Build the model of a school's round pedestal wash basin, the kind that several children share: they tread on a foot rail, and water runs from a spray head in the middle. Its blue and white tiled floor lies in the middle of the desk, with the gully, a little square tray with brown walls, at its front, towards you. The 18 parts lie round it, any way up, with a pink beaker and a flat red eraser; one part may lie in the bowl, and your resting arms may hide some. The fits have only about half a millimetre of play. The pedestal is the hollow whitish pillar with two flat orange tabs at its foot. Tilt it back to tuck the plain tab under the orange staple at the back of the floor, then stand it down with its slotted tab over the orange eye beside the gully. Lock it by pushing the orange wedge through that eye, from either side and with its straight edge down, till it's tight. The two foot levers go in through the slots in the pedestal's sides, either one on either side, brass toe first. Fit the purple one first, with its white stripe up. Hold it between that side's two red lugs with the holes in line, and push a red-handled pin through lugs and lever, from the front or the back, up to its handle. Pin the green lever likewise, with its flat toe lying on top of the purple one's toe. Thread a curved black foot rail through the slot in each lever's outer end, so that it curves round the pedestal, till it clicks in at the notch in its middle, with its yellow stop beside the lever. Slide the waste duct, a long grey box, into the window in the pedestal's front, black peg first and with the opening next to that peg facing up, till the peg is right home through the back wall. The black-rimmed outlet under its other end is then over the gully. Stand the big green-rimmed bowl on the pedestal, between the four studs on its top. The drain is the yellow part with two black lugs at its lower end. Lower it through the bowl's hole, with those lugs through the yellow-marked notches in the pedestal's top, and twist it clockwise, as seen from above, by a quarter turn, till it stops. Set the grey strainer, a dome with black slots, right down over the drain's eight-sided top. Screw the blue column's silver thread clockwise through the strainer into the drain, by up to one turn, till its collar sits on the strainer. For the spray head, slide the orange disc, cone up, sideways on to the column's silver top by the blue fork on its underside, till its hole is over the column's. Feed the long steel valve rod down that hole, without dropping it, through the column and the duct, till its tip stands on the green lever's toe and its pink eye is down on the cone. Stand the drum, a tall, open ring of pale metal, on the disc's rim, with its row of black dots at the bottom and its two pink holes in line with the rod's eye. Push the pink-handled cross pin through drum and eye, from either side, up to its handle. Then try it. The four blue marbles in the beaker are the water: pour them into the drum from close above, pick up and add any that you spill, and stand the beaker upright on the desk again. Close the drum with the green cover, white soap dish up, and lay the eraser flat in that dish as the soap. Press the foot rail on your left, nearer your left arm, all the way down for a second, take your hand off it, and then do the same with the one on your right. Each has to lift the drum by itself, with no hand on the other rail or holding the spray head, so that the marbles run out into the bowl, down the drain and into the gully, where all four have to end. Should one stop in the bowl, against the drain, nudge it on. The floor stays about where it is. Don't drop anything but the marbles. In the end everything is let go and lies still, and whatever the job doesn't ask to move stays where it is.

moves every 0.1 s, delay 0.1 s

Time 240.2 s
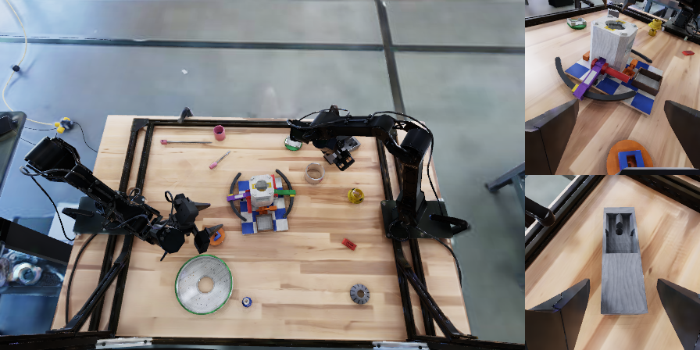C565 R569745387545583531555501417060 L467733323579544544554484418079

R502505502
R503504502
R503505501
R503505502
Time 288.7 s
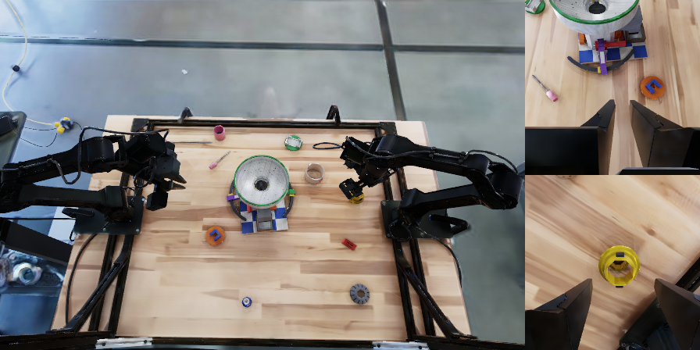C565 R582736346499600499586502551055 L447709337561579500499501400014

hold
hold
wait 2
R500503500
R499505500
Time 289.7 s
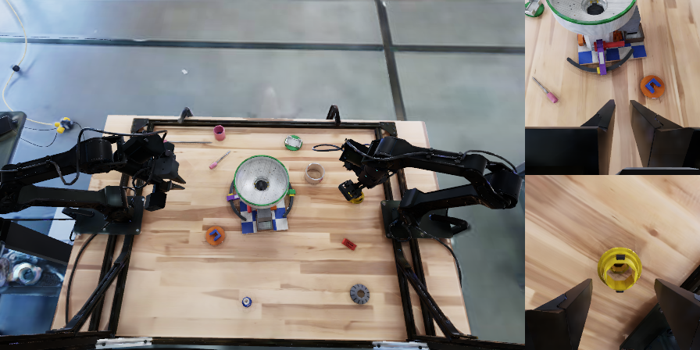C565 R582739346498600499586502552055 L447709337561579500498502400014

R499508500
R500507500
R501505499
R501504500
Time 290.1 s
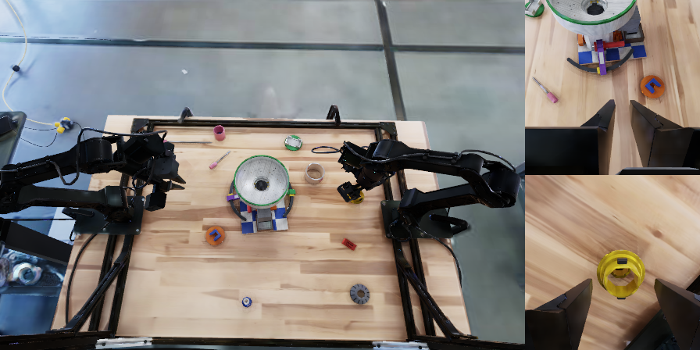C565 R582742346498600499586502552055 L447709337561579500498502400014

R500505500
R500505500
R500505499
R500505499
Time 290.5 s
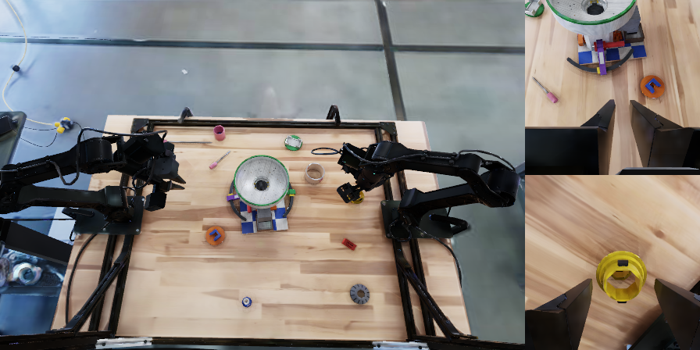C565 R582744346498600499586502552055 L447709337561579500498502400014

R500505500
R500505500
R500503500
R500503500
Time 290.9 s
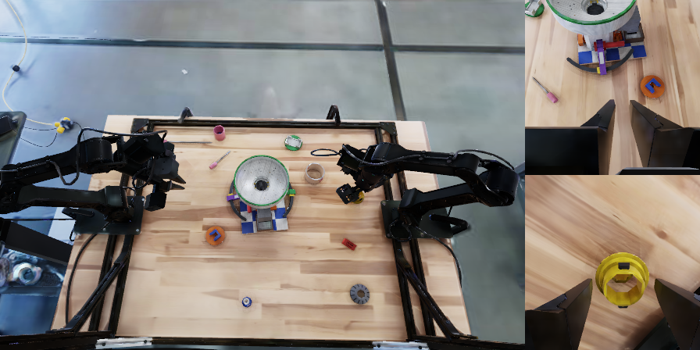C565 R582745346498600499586502552055 L447709337561579500498502400014

R500504500
R500504500
R501504500
R501504500
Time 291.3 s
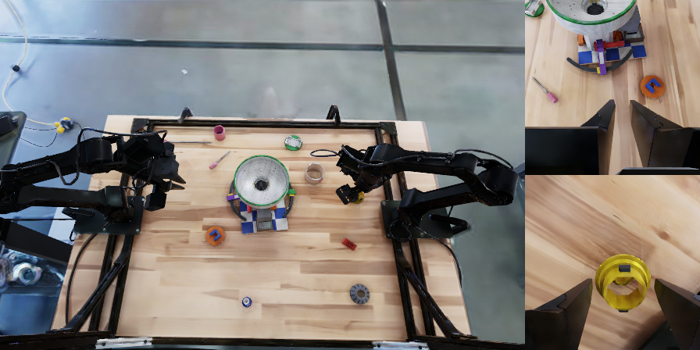C565 R582747346498600499586502552055 L447709337561579500498502400014

R500503500
R500502500500500500460
R500500500500500500460
R500500500500500500460
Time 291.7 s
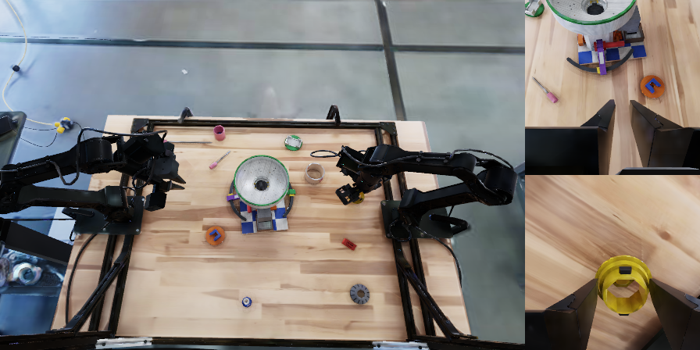C565 R582747346498600499586502551045 L447709337561579500498502400014

R500500500500500500460
R500500500500500500460
hold
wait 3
R500500500500500500514
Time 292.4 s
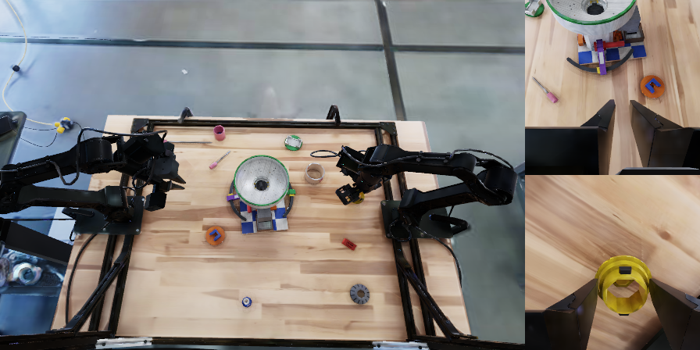C565 R582747346498600499586502551045 L447709337561579500498502400014

R500500500500500500511
R500500500500500500510
hold
hold
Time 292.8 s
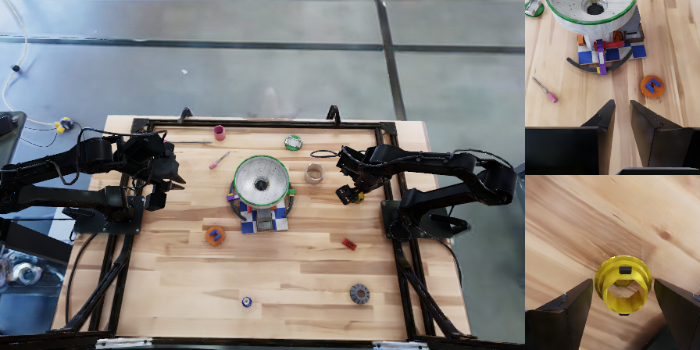C565 R582747346498600499586502551055 L447709337561579500498502400014

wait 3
R500493500
R500485500
R500472500
R501463500
R501475500
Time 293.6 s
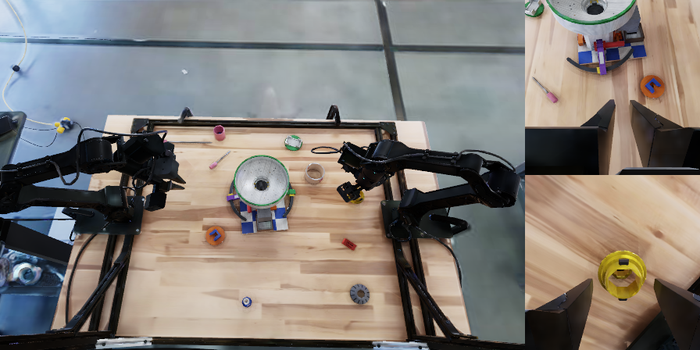C565 R582738346498600499586502552055 L447709337561579500498502400014

R500491500
hold
hold
hold
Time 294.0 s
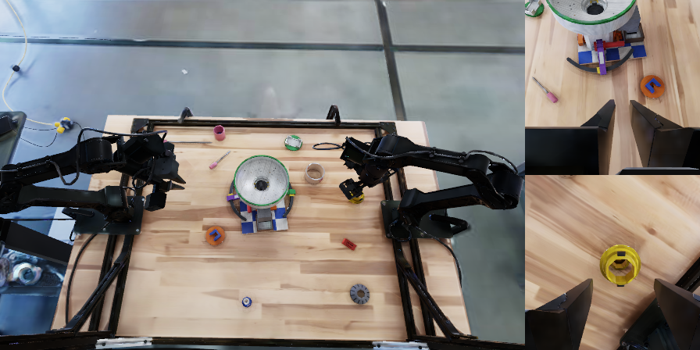C565 R582735346498600499586502552055 L447709337561579500498502400014

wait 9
R500503500
R500506500
R501509500
R500510500
R500510500
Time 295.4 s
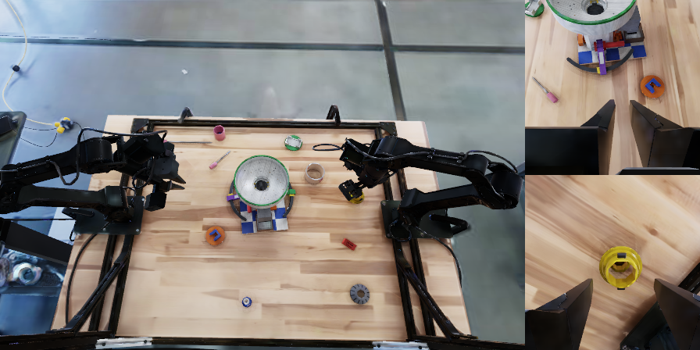C565 R582738346498600499586502551055 L447709337561579500498502400014

R501509500
R501508500
R501507500
R500505500
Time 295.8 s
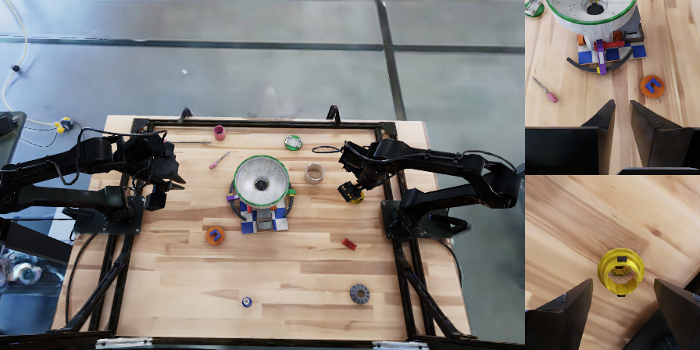C565 R582741346498600499586502551055 L447709337561579500498502400014

R500505500
R500505500
R500505500
R501505499
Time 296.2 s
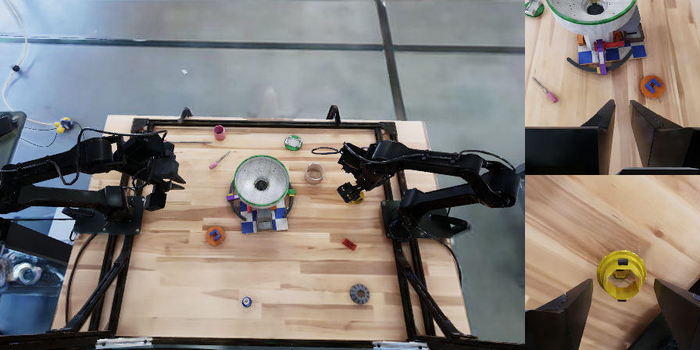C565 R582743346498600499586502551055 L447709337561579500498502400014

R500505500
R500505500
R500505500
R501504499
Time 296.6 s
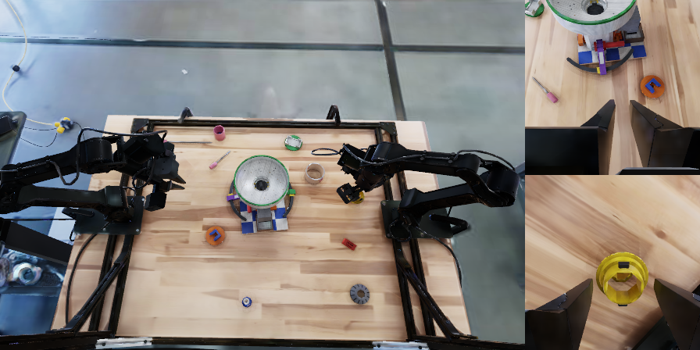C565 R582745346498600499586502552055 L447709337561579500498502400014

R501504500
R500504500
R501504500
R500504500
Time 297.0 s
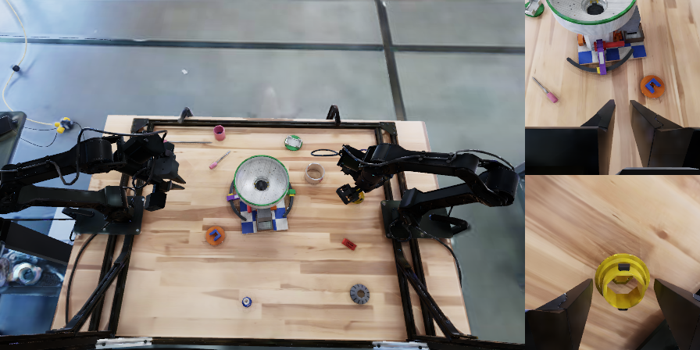C565 R582746346498600499586502551055 L447709337561579500498502400014

R501505499
R500504499
R501502500500500500460
R501501500500500500460
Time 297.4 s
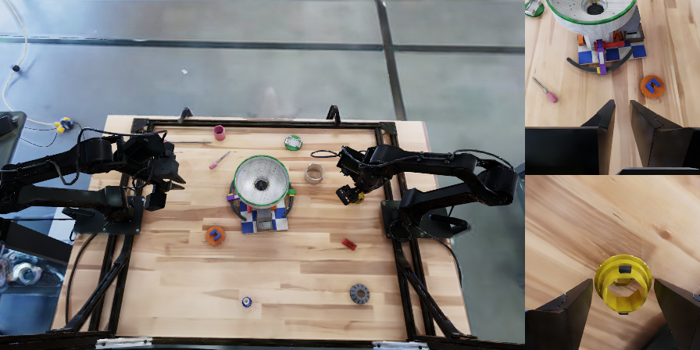C565 R582747346498600499586502552045 L447709337561579500498502400014

R501500500500500500460
R500500500500500500460
R500500500500500500460
hold
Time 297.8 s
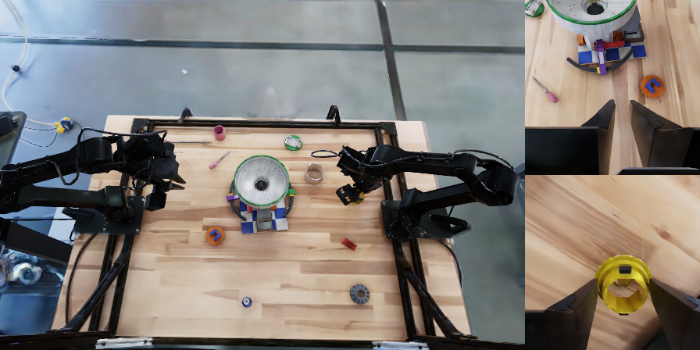C565 R582747346498600499586502552045 L447709337561579500498502400014

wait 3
R500500500500500500514
R500500500500500500511
R500500500500500500509
hold
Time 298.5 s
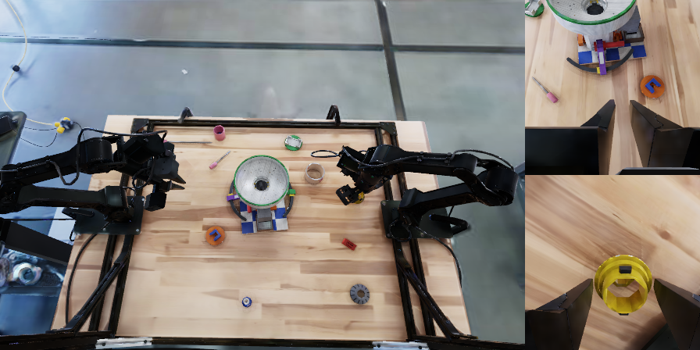C565 R582747346498600499586502552055 L447709337561579500498502400014

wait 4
R500493500
R500485500
R499472501
R500462500
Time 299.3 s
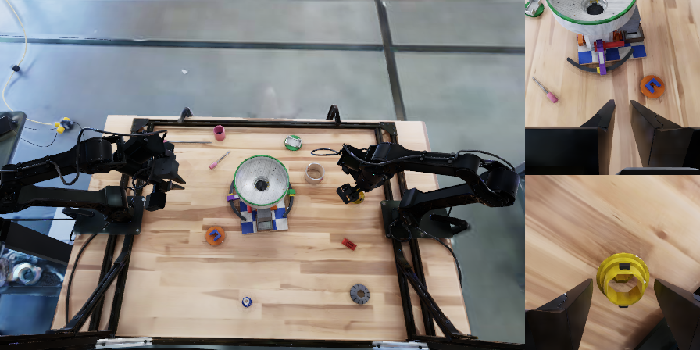C565 R582742346498600499586502552055 L447709337561579500498502400014

R500474500
R500492500
hold
hold
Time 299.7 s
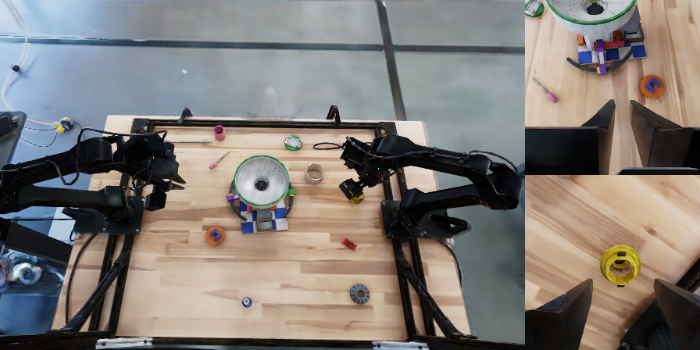C565 R582735346498600499586502552055 L447709337561579500498502400014

hold
R501500500
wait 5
R500502500
R500505500
R501509500
R500510500
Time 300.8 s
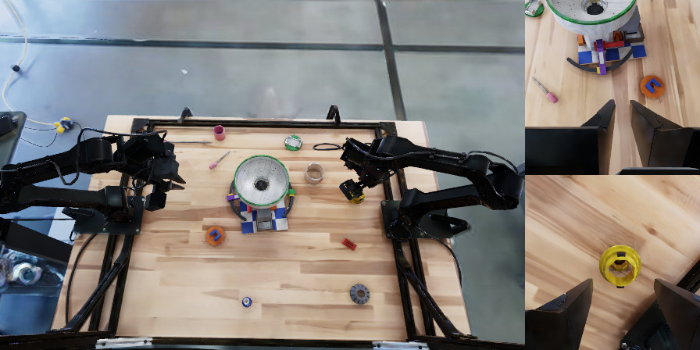C565 R582737346498600499586502552055 L447709337561579500498502400014

R500510500
R500509500
R500508500
R500507500
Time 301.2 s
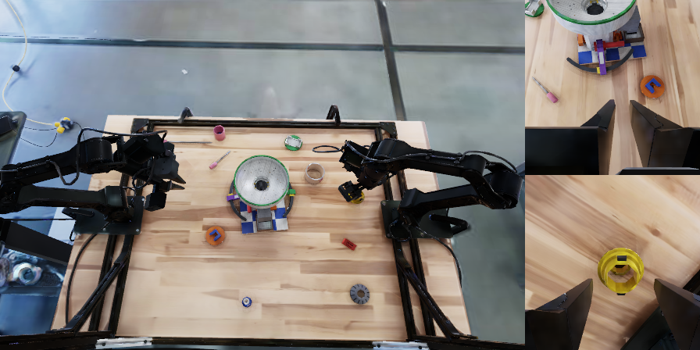C565 R582741346498600499586502552055 L447709337561579500498502400014

R500505500
R500505500
R500505500
R500505500
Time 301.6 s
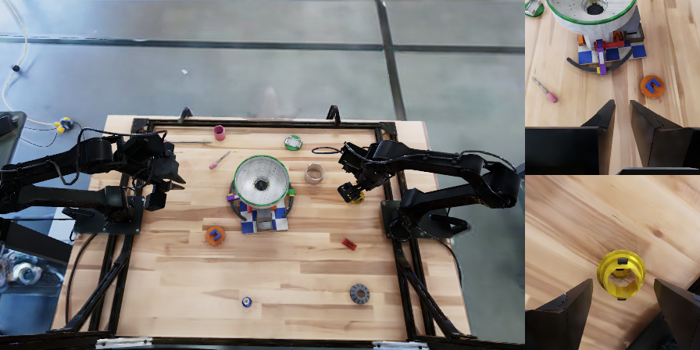C565 R582743346498600499586502552055 L447709337561579500498502400014

R501505500
R501505500
R501505499
R500505500
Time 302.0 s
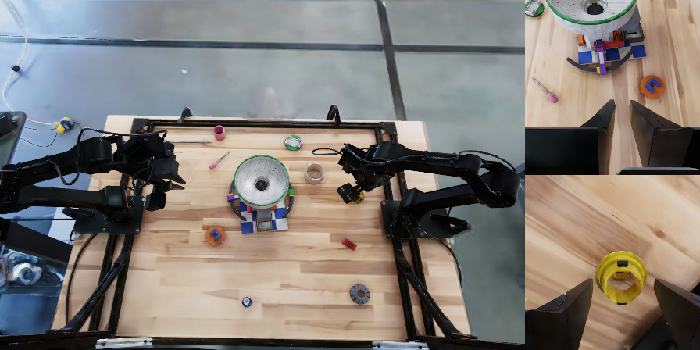C565 R582744346498600499586502552055 L447709337561579500498502400014

R500504500
R500503500
R500504500
R500504500
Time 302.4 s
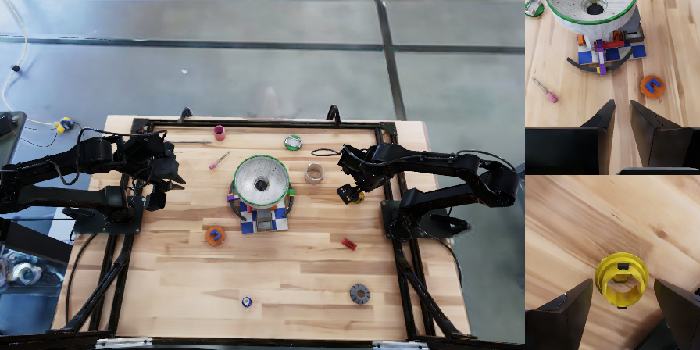C565 R582746346498600499586502552055 L447709337561579500498502400014

R500505500
R501505499
R500503500
R500501500500500500460
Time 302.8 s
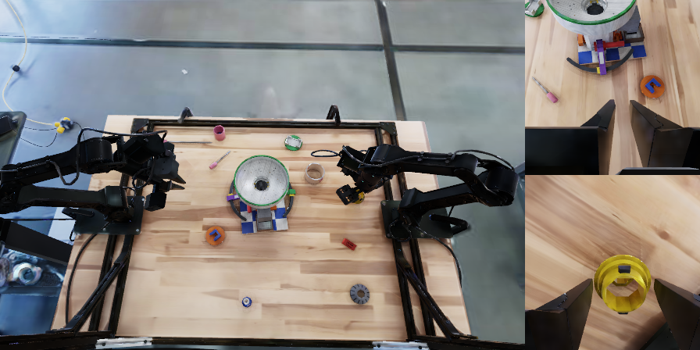C565 R582747346498600499586502552055 L447709337561579500498502400014

R500500500500500500460
R500500500500500500460
R500500500500500500460
R501500500500500499460
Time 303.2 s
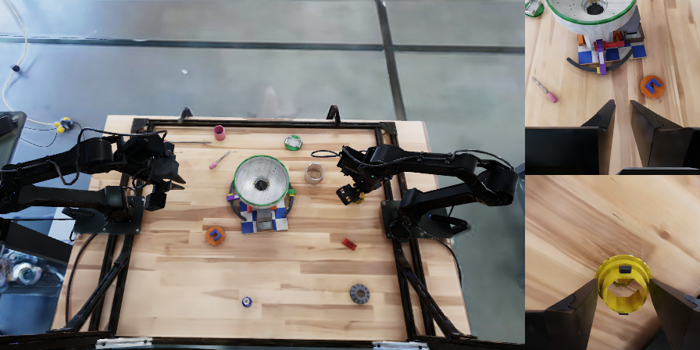C565 R582747346498600499586502552045 L447709337561579500498502400014

hold
hold
hold
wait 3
R500500500500500500514
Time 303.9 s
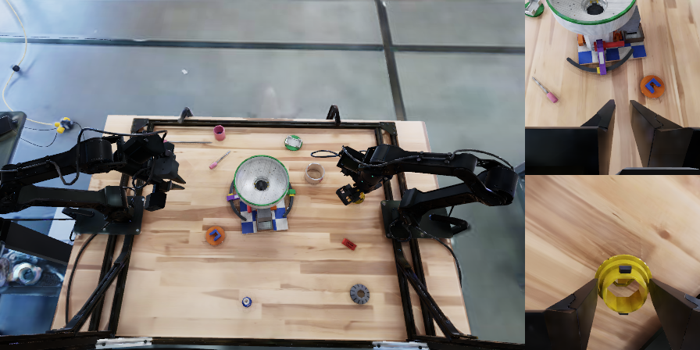C565 R582747346498600499586502552045 L447709337561579500498502400014

R500501500500501500511
R500500500500500500509
R500500500
hold
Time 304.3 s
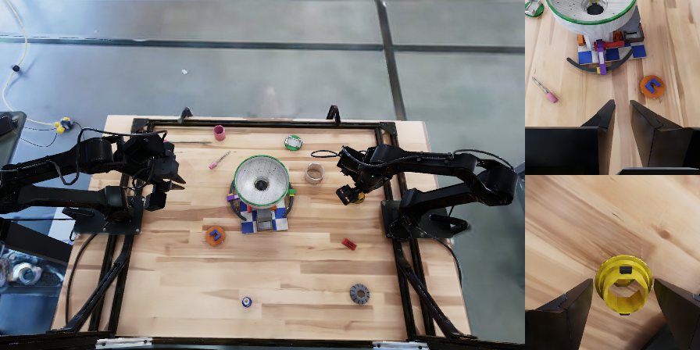C565 R582747346499600499586502552054 L447709337561579500498502400014

hold
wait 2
R500493500
R500485500
R500472500
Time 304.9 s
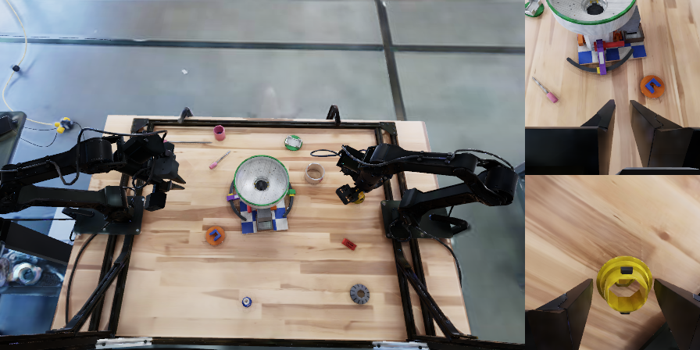C565 R582745346498600499586502552054 L447709337561579500498502400014

R501463499
R501475499
R500492500
hold
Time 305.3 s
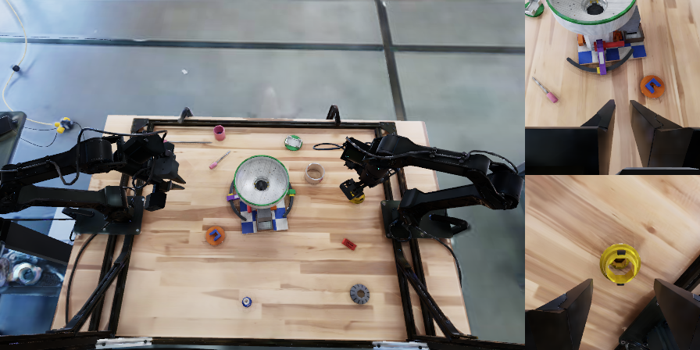C565 R582735346498600499585502552054 L447709337561579500498502400014

hold
hold
R501500500
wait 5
R500503500
R501506500
R501509500
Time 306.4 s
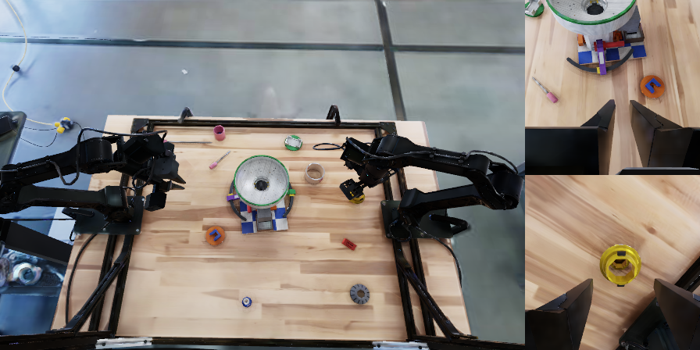C565 R582736346499600499586502552054 L447709337561579500498502400014

R500510500
R500509501
R500508501
R500508500
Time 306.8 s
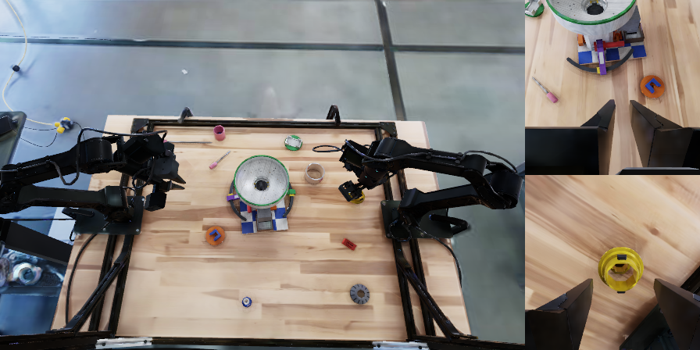C565 R583740346499600499586502552054 L447709337561579500498502400014

R500507500
R500505500
R499504501
R500504500
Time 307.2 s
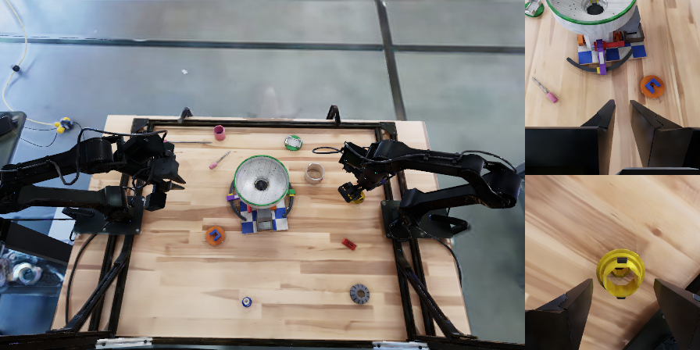C565 R583742346499600499586502552054 L447709337561579500498502400014

R500505500
R500505500
R499505500
R499504500
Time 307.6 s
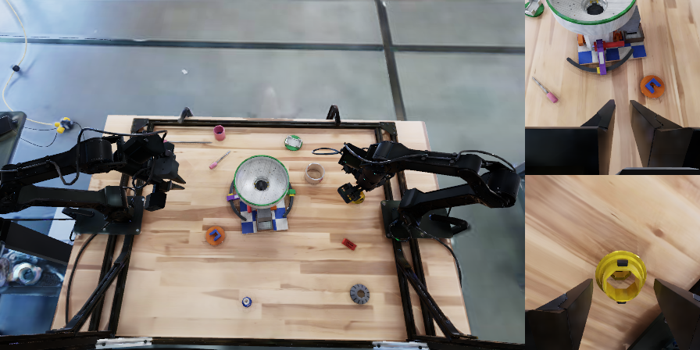C565 R583744346499600499586502552054 L447709337561579500498502400013

R500505500
R500503500
R500503500
R500504500
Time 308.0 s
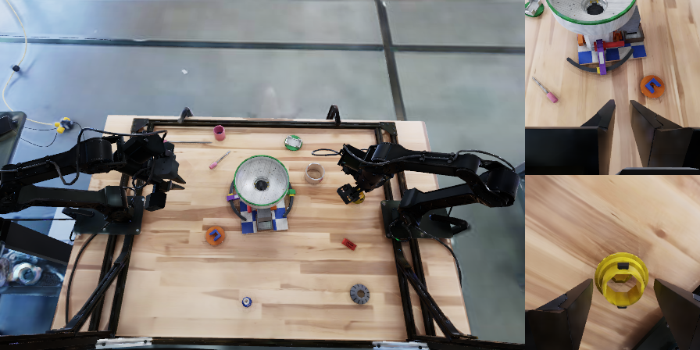C565 R583745346499600499586502552054 L447709337561579500498502400013

R500504501
R500504500
R500504500
R500503500
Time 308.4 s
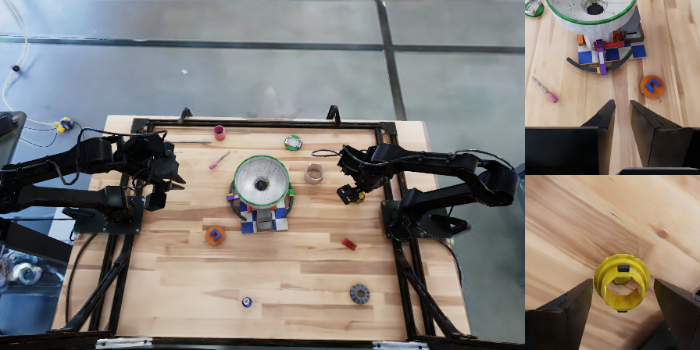C565 R583747346498600499586502552054 L447709337561579500498502400013

R500502500500500500460
R500500500500500500460
R499500500500500500460
R500500500500500500460
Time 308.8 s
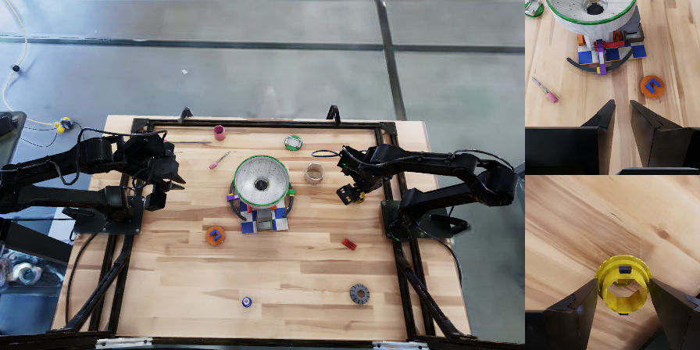C565 R583747346498600499586502552045 L447709337561579500498502400013

R500500500500500500460
hold
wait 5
R500500500500500500514
R500500500500500500511
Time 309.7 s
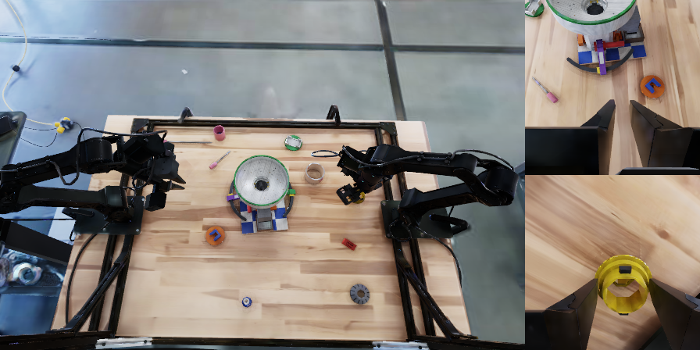C565 R583747346498600499586502552045 L447709337561579500498502400013

R500500500500500500509
hold
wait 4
R500493500
R499485500
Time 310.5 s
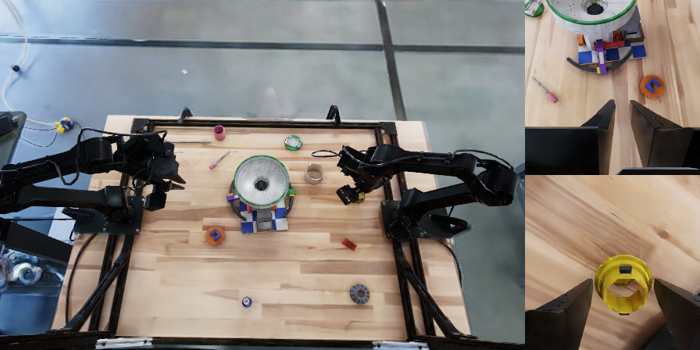C565 R582747346498600499586502552054 L447709337561579500498502400013

R499472500
R500462500
R500474500
R500491500
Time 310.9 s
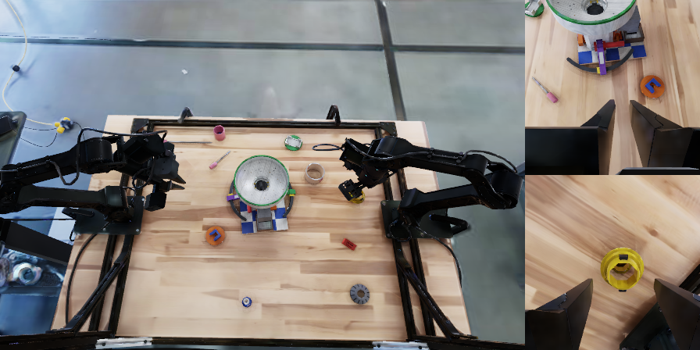C565 R583735346499600499585501552054 L447709337561579500498502400013

hold
hold
hold
R501500500
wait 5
R501503500
R501506500
